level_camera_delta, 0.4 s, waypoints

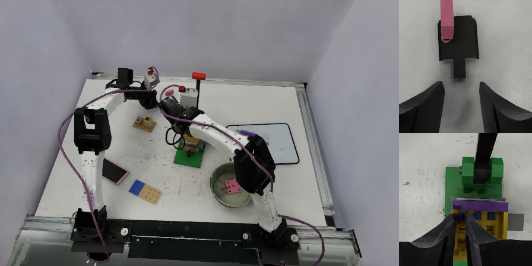R -39 798 554, 12 67 73, 99 1 -17, 9. L -199 883 741, 72 56 40, 49 -1 -87, 40. Camera 935, 1 84 54, 100 -1 0

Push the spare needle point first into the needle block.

R501505499499501499491 L500500500500500500499
